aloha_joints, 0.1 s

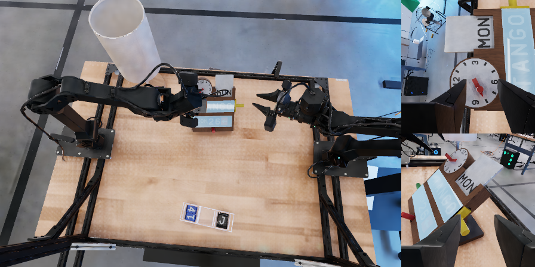R joints -30 65 17 31 -5 -10, 160 -150 175, 40 87 -29, 92 -37 15, 31. L joints 8 92 66 -21 -36 29, 151 60 200, 65 -47 -60, -70 -6 -71, 31. Camera -241 29 905, 34 2 -94, 7 -100 0
[0.140, 1.602, 1.144, -0.370, -0.621, 0.514, 0.38, -0.520, 1.133, 0.304, 0.538, -0.087, -0.171, 0.39]

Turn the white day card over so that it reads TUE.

[0.140, 1.602, 1.144, -0.370, -0.621, 0.514, 0.40, -0.528, 1.144, 0.309, 0.551, -0.105, -0.158, 0.40]
